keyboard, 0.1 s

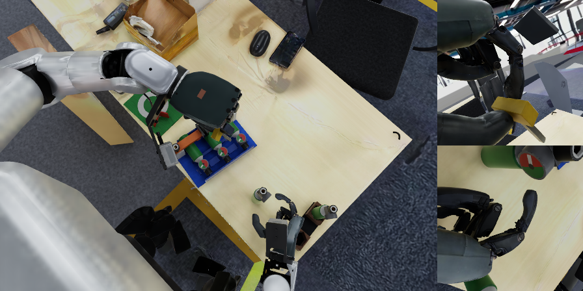R 130 800 83, -59 31 75, 75 -15 65, 52, tips 23 91 131, 2 163 142, -23 94 76, -48 99 82, -69 120 74. L 1 571 210, 43 90 -5, -80 40 44, 9, tips 20 -67 81, 8 -126 133, -18 -102 65, -33 -120 76, -54 -128 64. Camera 901, 0 95 30, 100 0 0

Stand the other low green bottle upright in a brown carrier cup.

R> d1 z6 L> x9
